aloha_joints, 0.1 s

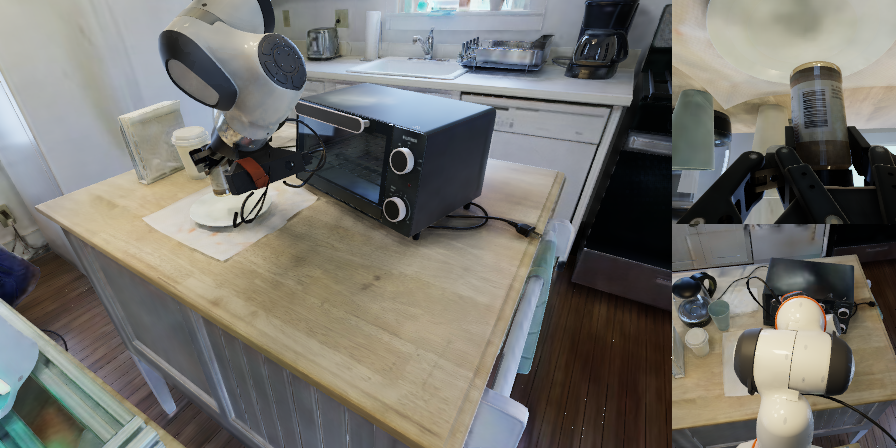R joints -15 8 -6 -142 66 120 -146, 456 10 117, 22 75 -62, -96 27 -1, 45. Camera 10 -557 395, 71 46 -53, 53 -85 -4
[-0.258, 0.148, -0.100, -2.483, 1.145, 2.098, -2.540, 0.51]

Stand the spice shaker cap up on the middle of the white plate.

[-0.279, 0.271, -0.092, -2.420, 1.205, 2.051, -2.616, 0.05]
